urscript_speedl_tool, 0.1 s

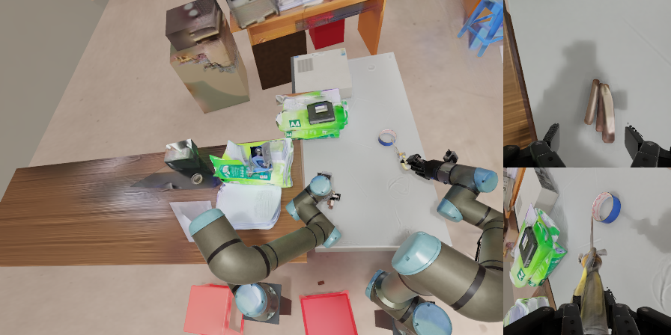R 395 1146 570, -46 64 62, 51 76 -40, 26. L 49 1252 495, 8 97 24, 95 0 -33, 72. Camera 1359, -21 85 48, 97 24 0

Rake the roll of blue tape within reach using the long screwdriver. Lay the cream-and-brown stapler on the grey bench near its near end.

speedl(in_tool([-0.044, 0.093, -0.003, 0.08, -0.14, -1.21]), a=5) # right
rq_move(255) # right
speedl(in_tool([-0.051, -0.153, -0.205, 0.00, 0.00, 0.00]), a=5) # left
rq_move(45) # left
